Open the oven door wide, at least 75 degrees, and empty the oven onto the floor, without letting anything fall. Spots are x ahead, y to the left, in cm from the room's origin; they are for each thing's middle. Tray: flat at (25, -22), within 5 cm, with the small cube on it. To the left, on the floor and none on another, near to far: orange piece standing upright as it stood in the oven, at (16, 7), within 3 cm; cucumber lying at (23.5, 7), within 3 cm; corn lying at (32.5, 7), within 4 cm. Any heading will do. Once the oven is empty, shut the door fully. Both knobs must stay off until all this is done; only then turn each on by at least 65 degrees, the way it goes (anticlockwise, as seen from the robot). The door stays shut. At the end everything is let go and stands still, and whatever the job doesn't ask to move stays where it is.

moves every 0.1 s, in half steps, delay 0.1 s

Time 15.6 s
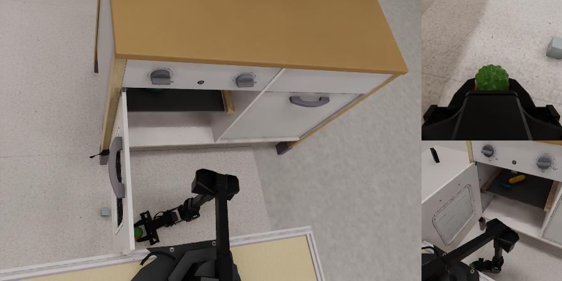C559 R538778291426559468541501409039

R497498498499500502517
hold
R498498496
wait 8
R505492509
R511484521503500500500
R519468525
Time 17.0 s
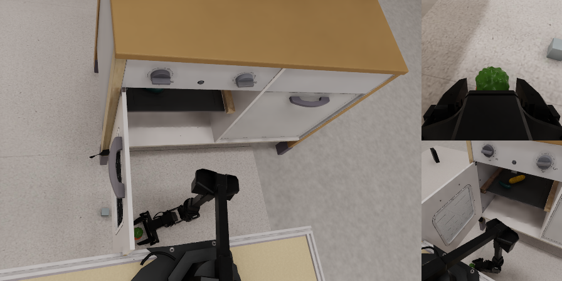C559 R538778290426558467541501409056

R525456527502502497500
R530442539499510492500
R533430549494516488500
R528420565490526477500
R519416576486534469500
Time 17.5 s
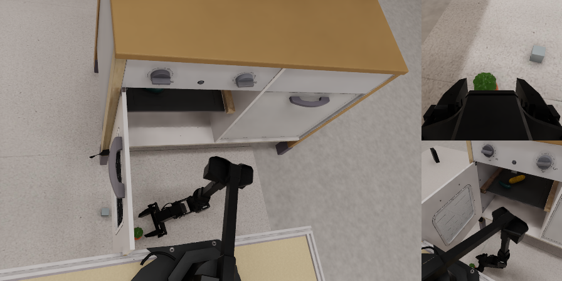C559 R542764296427560468535493407056

R510410589487542465500
R503404601491548463500
R495400598494548462500
R490400594497552462500
R487396591503556464500
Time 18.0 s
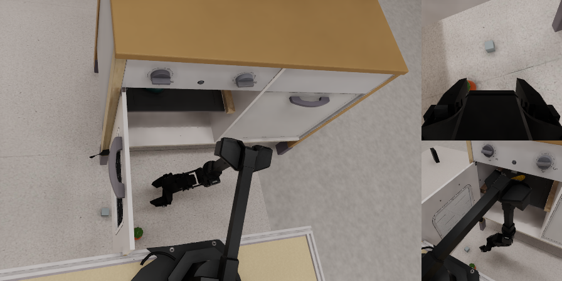C559 R544743316440579487488475404056

R485394587507556465500
R485394582513560470500
R484392576519558472500
R486396567524562478500
R485398565532558482500
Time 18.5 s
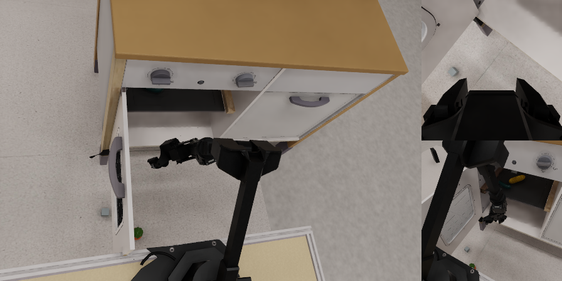C559 R541718336467592519432491427056

R485404559536560490500
R486408557543554490500
R491424551542552498500
R490452533530530503500
R490454535534526501500
